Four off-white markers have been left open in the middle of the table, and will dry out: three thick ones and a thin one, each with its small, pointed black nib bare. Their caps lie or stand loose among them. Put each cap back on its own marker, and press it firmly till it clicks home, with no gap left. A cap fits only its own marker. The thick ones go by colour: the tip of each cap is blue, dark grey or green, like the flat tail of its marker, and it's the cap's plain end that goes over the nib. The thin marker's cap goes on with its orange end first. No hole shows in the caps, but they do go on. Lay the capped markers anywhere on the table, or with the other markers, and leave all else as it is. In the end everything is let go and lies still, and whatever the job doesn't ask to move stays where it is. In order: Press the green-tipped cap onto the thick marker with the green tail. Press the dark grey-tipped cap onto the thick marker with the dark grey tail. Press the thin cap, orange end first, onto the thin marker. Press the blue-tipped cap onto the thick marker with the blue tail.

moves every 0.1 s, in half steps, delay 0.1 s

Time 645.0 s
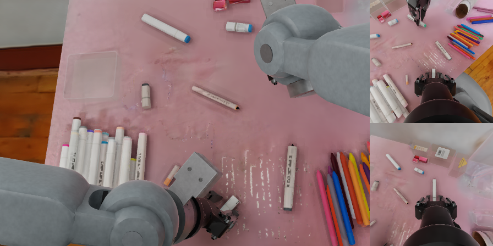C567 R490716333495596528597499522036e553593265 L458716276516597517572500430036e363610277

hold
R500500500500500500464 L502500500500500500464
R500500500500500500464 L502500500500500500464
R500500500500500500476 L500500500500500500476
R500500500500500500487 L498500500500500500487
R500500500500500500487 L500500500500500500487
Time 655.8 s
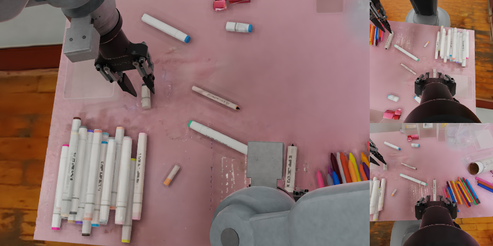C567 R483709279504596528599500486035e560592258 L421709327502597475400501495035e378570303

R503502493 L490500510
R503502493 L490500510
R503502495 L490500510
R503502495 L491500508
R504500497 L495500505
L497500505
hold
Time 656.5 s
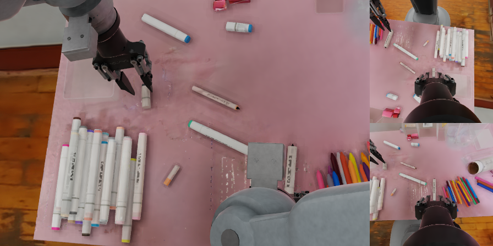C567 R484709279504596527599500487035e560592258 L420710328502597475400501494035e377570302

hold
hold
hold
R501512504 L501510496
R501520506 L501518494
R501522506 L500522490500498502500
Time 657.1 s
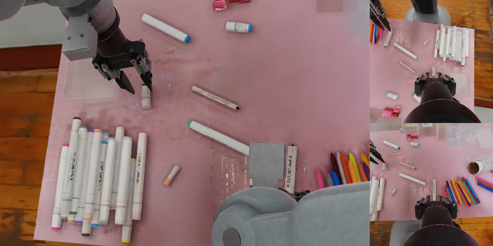C567 R484710279504596527599500486035e560592258 L420710328502597476400501494035e377571302

R499516504 L499518494
R498510502 L501510496
R498510502 L499510496
R496512503 L502512498
R499514504 L501514496
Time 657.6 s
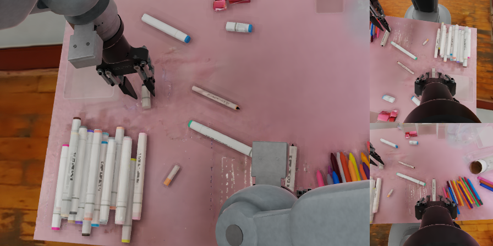C567 R484714280504596527599499486035e559594258 L420714327501597476400500493035e378573302

R499514504 L501514496e495518495
R498510502 L499510496e491514494
R496504501 L502504498
R496502499
hold
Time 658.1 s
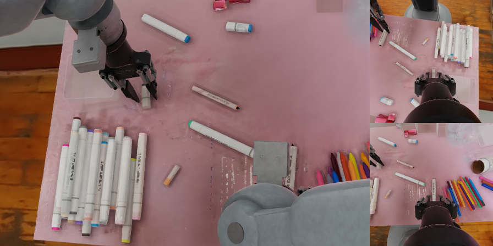C567 R485716281504596527599499486035e558595258 L420716327501597476400500493035e378576301

hold
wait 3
R500500500500500498465 L500500498500500500464
R500498502500500498465 L500500500500500500464
R500498502500502500476 L500500500500500500476
R502500502502502500487 L500500500500500500487
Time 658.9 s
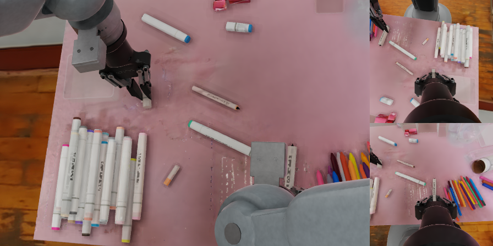C567 R484716280505596527599499487014e557595258 L420716327501597476400500493013e378576301

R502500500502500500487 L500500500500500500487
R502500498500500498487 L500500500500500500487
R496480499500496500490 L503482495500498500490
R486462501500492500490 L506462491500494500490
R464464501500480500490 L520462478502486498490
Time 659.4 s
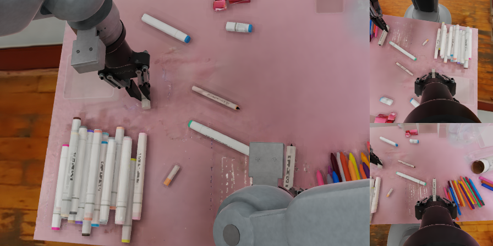C567 R484714280505596527599499488014e557595259 L420714326501597476400499492013e377575301

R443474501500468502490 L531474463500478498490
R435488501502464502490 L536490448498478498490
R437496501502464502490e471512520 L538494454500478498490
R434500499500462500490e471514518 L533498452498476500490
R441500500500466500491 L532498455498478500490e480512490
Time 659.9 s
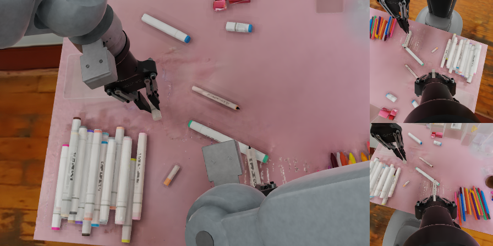C567 R470710280496596527598499517005e553594264 L428710318506597478404500472013e371571301

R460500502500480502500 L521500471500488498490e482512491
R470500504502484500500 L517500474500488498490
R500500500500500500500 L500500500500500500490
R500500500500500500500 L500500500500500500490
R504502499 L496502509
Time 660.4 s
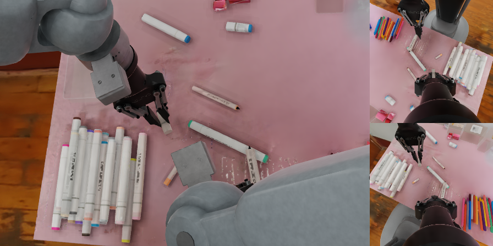C567 R463710279492596526595500531000e548595268 L431710312509597478407500463013e369572300

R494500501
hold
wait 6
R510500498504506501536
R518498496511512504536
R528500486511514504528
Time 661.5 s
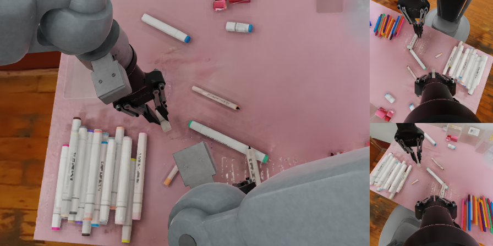C567 R463709281492595530596499529017e549595267 L431710313508597479408500462013e369572300

R527502484509512502509
R524502487509512502500
R518502490506510501500
R518502488504508501500
R517500493506508501500
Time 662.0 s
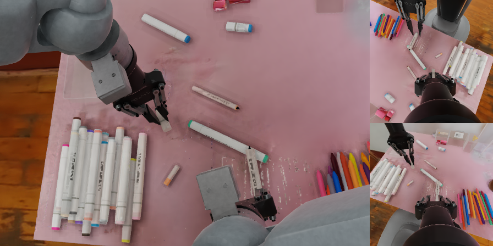C567 R468709279493592539598500519035e553597262 L431710313509597479408500462013e369572300

R520502490506508501500
R516500489506508501500
R513502491502506500500
R504502491e505506487
R504500497e506504489
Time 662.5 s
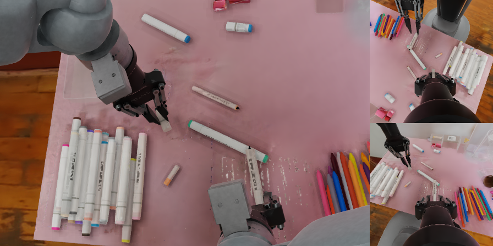C567 R471709278494590544599500514035e554598259 L431710313509597479408500462013e368572300

R504502497
hold
R503502495
R504500497
hold
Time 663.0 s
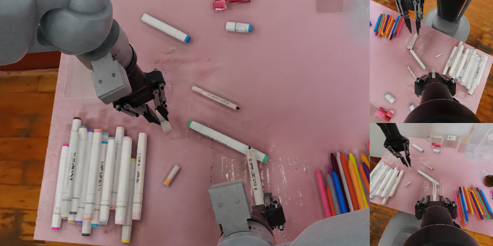C567 R471709278494590543599500513035e555599258 L431710313509597479408500462013e368572300

hold
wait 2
R499510504
R500518508
R498520509500502498500
R498516509
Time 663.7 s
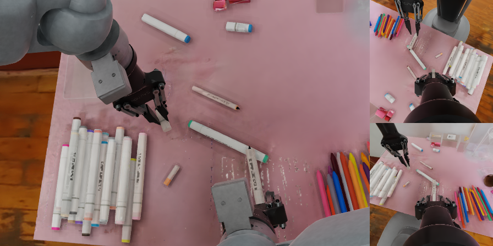C567 R472711279495590543599499513035e555599258 L431710313509597479408500462013e368572300

R495514507
R497514507
R495514507
R495512507
R496506503
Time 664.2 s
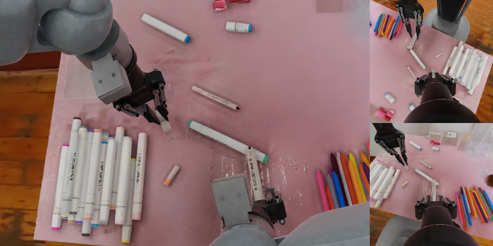C567 R472714281496590543599499512035e553601258 L431710313508597479408500462013e368572300

hold
hold
hold
hold
hold
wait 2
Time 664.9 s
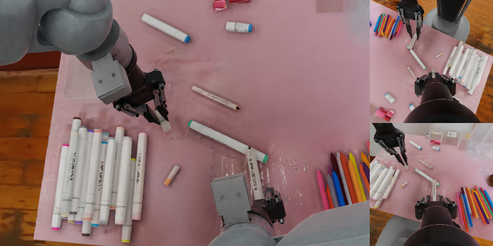C567 R471715281496590543599499512035e552601258 L431710313508597479408500462013e368572300

hold
R500500500500500500465
R500500500500500500465
R500500500500500500476
R500500500500500500487
R500500500500500500487
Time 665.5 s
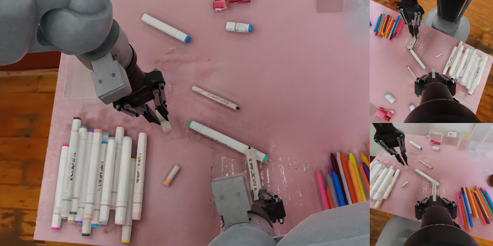C567 R471715281496590543599499512014e552601259 L431710313508597479408500462013e368572300

R500500500500500500487
R496482499500496500490 L502498498
R490462500498494500490 L503496495500498500490
R474466503494486499490 L508496488500494500490
R460478506492476500490 L513498483500492498490
R449488508492472500490 L518500480498492498490
R455494507491474498490e480496522 L516502480498490498490
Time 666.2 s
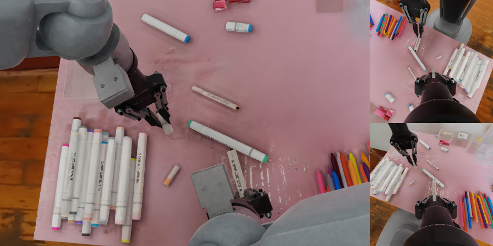C567 R465710280491593537597499526014e552598262 L432709311510597479409500458013e368572299

R473498508496484499490e488502511 L511502485
R479498508498488498490 L509500486500496500490
R476500503495486497490 L510500488500496500490
R473498508496486499490 L511500485498496498490
R483498507498490498490 L508500490
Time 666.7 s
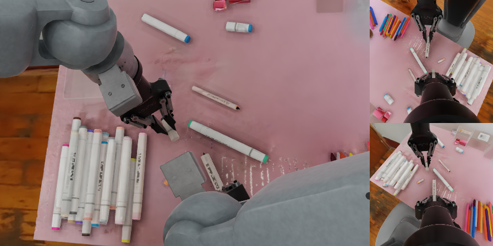C567 R457710280487595529591500541014e547597267 L435709308511597479412500453013e367573299

R487498509498492498490 L508500490500496498490
R487498505498492498490 L509500492
R487498509500492498490 L506502491
R487498505498492498490 L507502493498498500490
R487498505498492498490 L506502491
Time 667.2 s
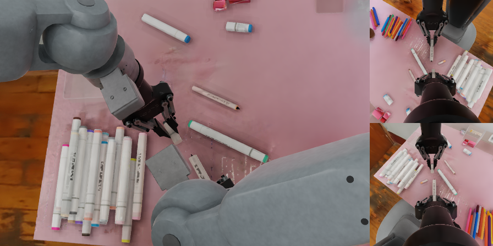C567 R453710280486596525588500548014e544597270 L436709306512597479413500450013e367573299

R491498508e496504501 L507500494500498500490
R495498507e499504496 L504500497
L503500495
R504500501
R504500501
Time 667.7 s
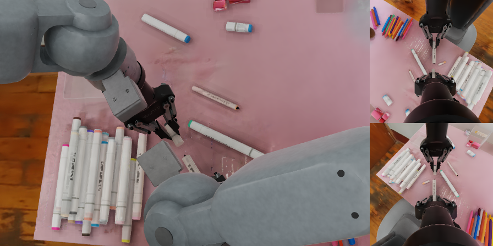C567 R451710281486596524586500551014e543597271 L437710305512597479414500449013e367573299

R505500503
hold
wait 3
R499498504 L502500498
R496498509498498498490 L503498493
R494498511 L504498491
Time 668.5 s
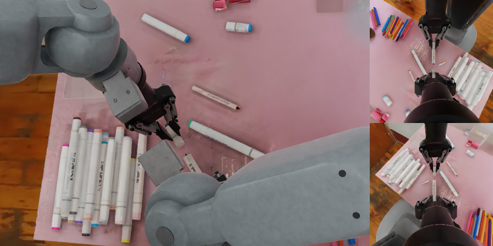C567 R452710281486596524586500551014e543597271 L437710305512597479414500449013e367574299

R491498514 L506498491
R491500514 L509498486
R493498514 L511498484
R493502516502500502490 L513504481498504498490
R491504518505502503490 L514508477495504497490
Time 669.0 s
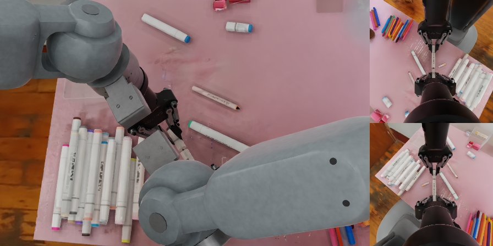C567 R450709283486596523586500551014e542596272 L438710303512597480414500449013e367574299

R492504520 L513510475495504497490
R490502520 L514510471493504497490
R490502522 L514510471493504497490
R490504520 L511512473495502497490
R490504520507500503490 L511512473495504497490
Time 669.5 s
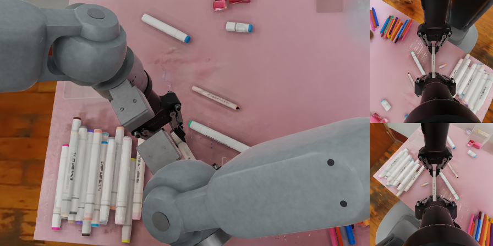C567 R450712284486596523586500551014e541597272 L439712303513597480414501450013e368575299

R490504520507500503490 L511512473493504497490
R490502520 L513512473494504499490
R488502521 L511512473
R489502516 L508508478
R490502512502500502490 L505506483498502498490
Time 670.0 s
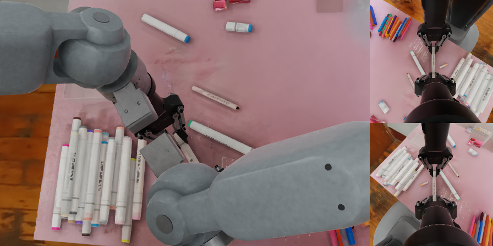C567 R450714284486596524586500551014e541598271 L439714303512597479413500450013e369577298

R492502510 L503506485
R493500507e499508494 L503504485
R495502505 L502504489498500500490
R496504503500500500490 L501506494
R496502503 L503504493
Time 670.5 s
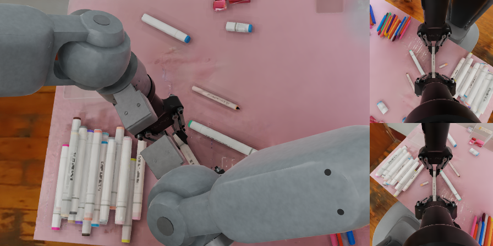C567 R450716284486596524586500551014e540600271 L438716303512597480414500450013e369578298

R497500505 L501502494
R497498505 L501500494
R497498505 L503500493
R497498505 L503500493
R497498505 L501500494
R497498505 L501500494
R497498505 L501500494
R497498505 L501500496
R497498505 L501500496
R499498504 L503500495
R499498504 L503500495
R499498504 L503500495
R499498504 L503500495
R499498504 L503500495
R499498504 L502500498
R499498504 L502500498
R499494504502500502523 L503496495500500500523
R499490504502500502523 L503492495500500500523
R498476500500496500519 L502476502500500498519
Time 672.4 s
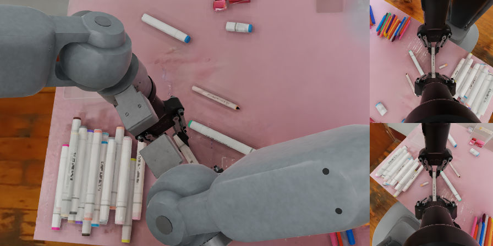C567 R449715285486596525586500551023e540599271 L439716301513597478413500450023e369578298

R504468487496492499505 L494462520502496500506
R498474490496478499500 L496466531502492500500
R496488491497466496500 L502480532502490500500
R496500493497462496500 L499494535502488500500
R492504491495460497500 L498498539502486500500
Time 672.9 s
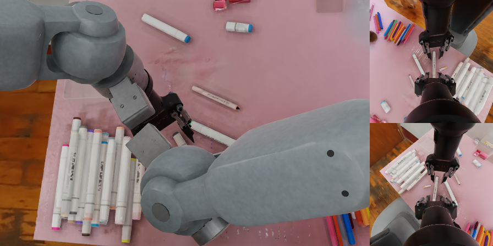C567 R447709286482596522575500566035e541593275 L441709301515596476415500447035e367575298

R497506495497462496500 L498500539500486500500
R497506495497462496500 L497502535500488500500
R498508492497462495500e460446547 L499502537502488500500
R497506496497462495500e449438551 L499502535500488500500
R500504500499460496500 L499500535500488500500
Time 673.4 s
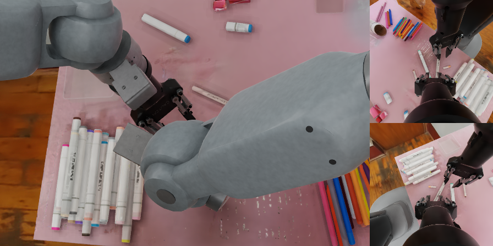C567 R443709286476596512547500588035e534583283 L442709306519595475421500439035e367576298

R504508499499462494500 L499500537502488500500
R503508495499462494500e451458530 L499502535502488500500
R499506496499462496500e447456531 L499502535500488500500
R502506500499462494500 L499502535500486500500
R502508500499464494500 L497500537502486500500e493514493
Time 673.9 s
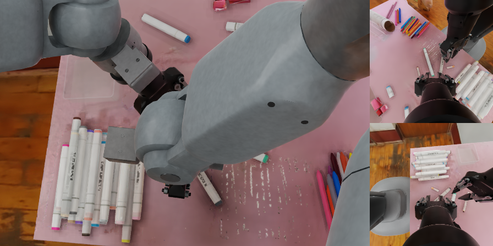C567 R440709287475597504513499599035e522572292 L444710311523594475427500432035e368578298

R498506500499464496500 L497502535502488500500e493514493
R502508498499462494500 L495502536502488500500
R500506500499462494500e473494506 L495500536500486500500
R500506500499464496500e482502504 L497500535500488500500
R498508498499466496500 L497502535502488500500
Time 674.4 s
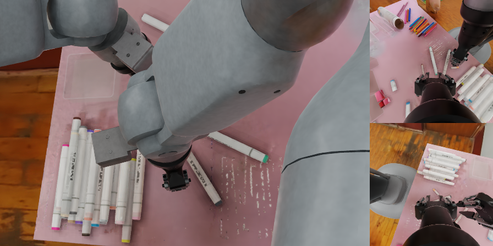C567 R438709289478597496477499597035e512566295 L446710316527593476434500425035e367581297

R497506495499462496500 L499502533502488500500
R498504500501462496500e484508501 L497502533500486500500
R503506504501464496500e498520498 L495500536500486500500
R495508497498466498500 L495502536502488500500
R495508495499466496500 L495502534502488500500
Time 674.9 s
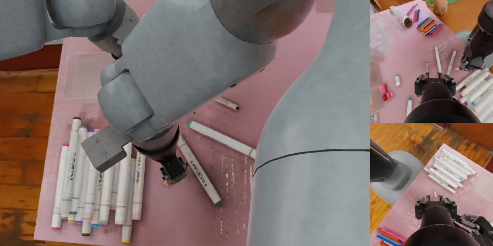C567 R435709289482598490445499583035e507566296 L447710320531592476441500419035e368583296

R502506498499480496500e502520498 L495502527502492502500
R501506496500484498500e513526495 L493500526502492502500
R502508491498480498500 L495500526502490500500
R498506490498478498500 L493502528502490500500
R499506496500476498500e499522496 L491502528502490502500
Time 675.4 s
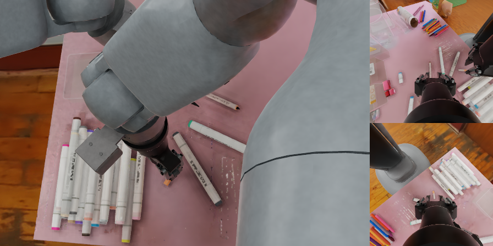C567 R433709290486598487427499569035e504568296 L449710323535591478446500416035e368584296

R499506496500476498500e507530494 L494500530502490502500
R500506490498486498500 L495500524502494502500
R504506491 L490502520
R506506491e509514496 L489502516
R506506489e509514496 L489500515
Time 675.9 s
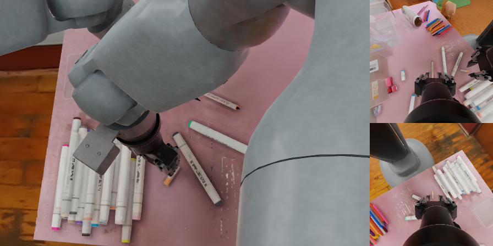C567 R432709291489598486418499557035e503571296 L449710326536591479449500414035e369585296

R506508489 L490500512
R508506490 L490500512
R505504493 L490500512
R503502493 L494500509
R504502497 L497500507
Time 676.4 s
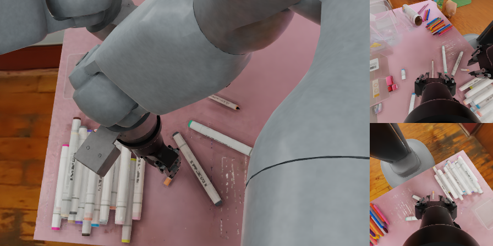C567 R432709290489598485418500558035e504572295 L448710327535591480450500413035e369585296

L499500504
hold
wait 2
R500510498 L504510499
R497520496 L506518499
R497522495498500502500e522544485 L507520493
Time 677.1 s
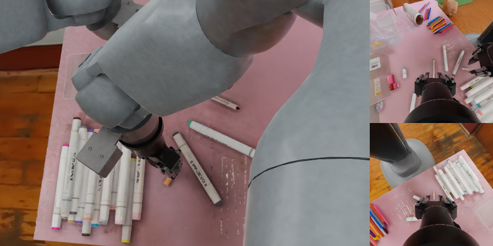C567 R433711290490598485418500558035e505574295 L448711328535592481450501413035e369585296

R497516496e531548483 L505518493
R499510496 L501512496
R493508497 L503510493
R496510499e514530487 L503512493
R495512497e517538484 L504516491
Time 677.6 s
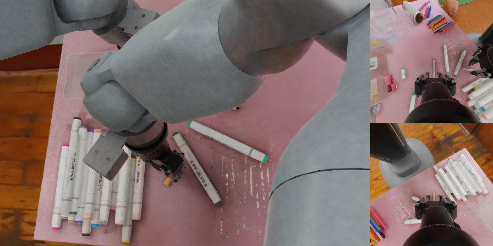C567 R433714289489598485418499558035e508581292 L449714328535592481450501413035e371587296

R497514495 L504516491
R498508498 L503510493
L501506494
L499504496
L499504494
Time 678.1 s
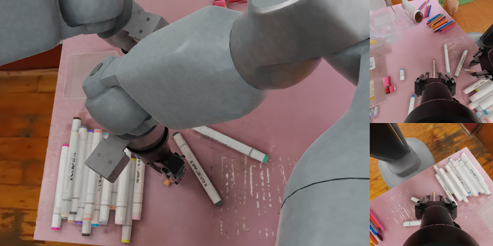C567 R433716289489598485419500558035e510586290 L450715327535592481450501413035e372588295

L499502496
hold
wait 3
R500500500500500500464 L500500500500498500464
R500500500500500500464 L500500500500498500464
R500500500500500500476 L500500500500498500476
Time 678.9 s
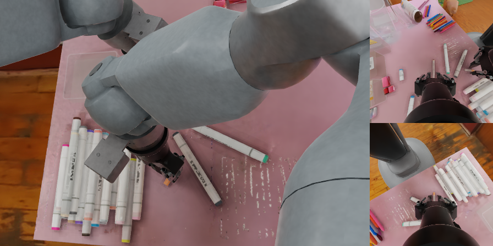C567 R432716289489598485418500558016e510585290 L450716326535592480450500413015e372588295

R500500500500500500493 L500500500500500500493
R500500500500500500493 L500500500500500500493
R500500500500500500493 L500500500500500500493
R503480504500504500493 L500480502
R506462507500508500493 L499462504
R517462525500520500493e551500490 L499460515
R528474537500532500493e562514481 L499472516
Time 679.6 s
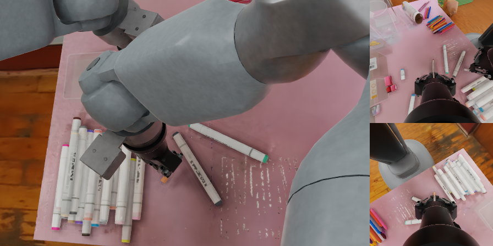C567 R433712290488598486421499561007e513584290 L450712327535592480451500413007e370586296

R532490536498538500493 L495486517
R528496535498536500493 L494494520
R528500537500538500493 L494498522
R533502540500538500493e544520475 L496498521
R532500538500536500493e540522474 L496498521
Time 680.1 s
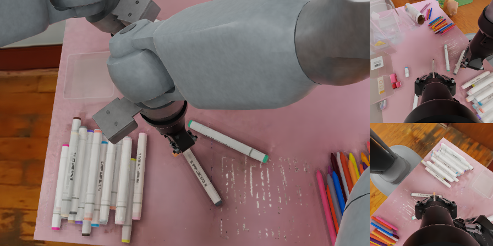C567 R440709300484598490445499583007e524587286 L448709331535592480450500413007e371585296

R532500538500538500493 L494498522
R530500539500538500493 L496498519
R532502538498538500493 L496498519
R533502540498538500493 L496500519
R535502542500536500493 L496500519
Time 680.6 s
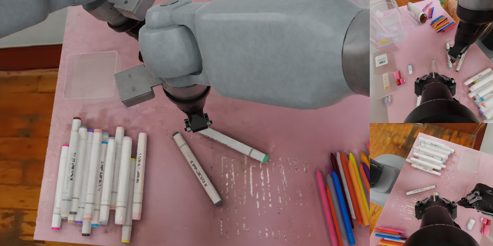C567 R447709310481598496475500597007e532591281 L447709336535592480450500413007e373585297

R533500540500536500493 L494500520
R534500538500538500493 L494500520
R532502538500538500493 L494500520
R534502538498538500493e501452526 L495500517
R540500547502534498493 L496498519e509514496
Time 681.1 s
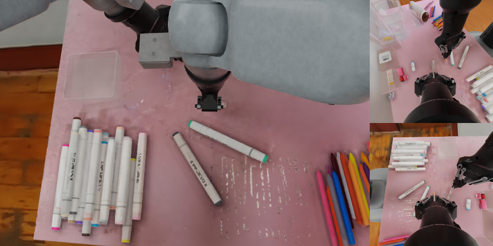C567 R454710319480598501510501600007e537592278 L445709340535592480450500413007e376586297

R539498549503532495493 L496498519e509514496
R523500524500520498493e492464520 L498500513
R521498524500516498493 L498500511
R521498524500520498493 L498500509
R519500523500520500493 L496500511
